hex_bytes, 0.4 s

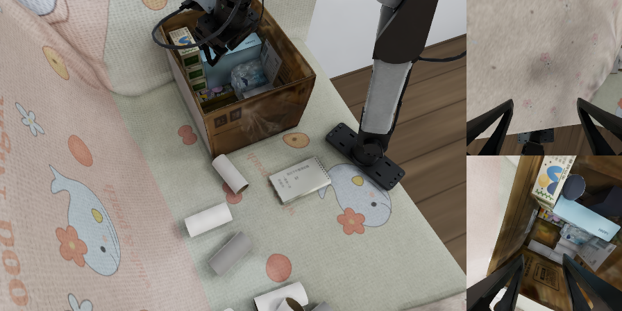R -22 445 461, -20 98 8, 64 7 77, 58. L 504 367 -257, -36 88 -31, -65 0 76, 98. Camera 671, 0 89 45, 100 -1 0

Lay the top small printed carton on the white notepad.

B0D7E5962765901AF967E800800800800800800000
